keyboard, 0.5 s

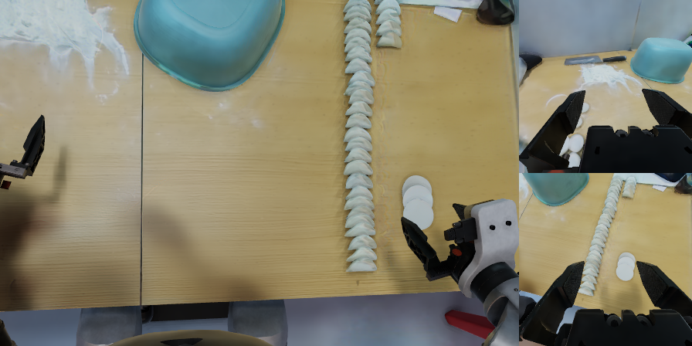R 311 577 24, -20 72 66, 97 5 23, 73. L -220 606 146, 21 29 93, 98 -3 -21, 82. Camera 703, 15 98 13, 99 -15 0

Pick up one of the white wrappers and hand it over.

R> d12 f23 k4 e3 l1 x1
